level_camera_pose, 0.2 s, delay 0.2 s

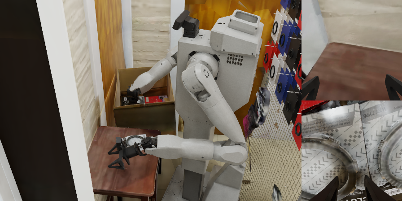R -122 1351 1767, 0 100 0, -29 0 -96, 35. L -205 1144 1143, -93 36 -10, -11 0 99, 89. Camera 1233, 0 56 83, 100 0 0
R469838692500600500471500404035 L449786536407536490489500599089

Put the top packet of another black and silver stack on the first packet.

R470840691500600500470500404036
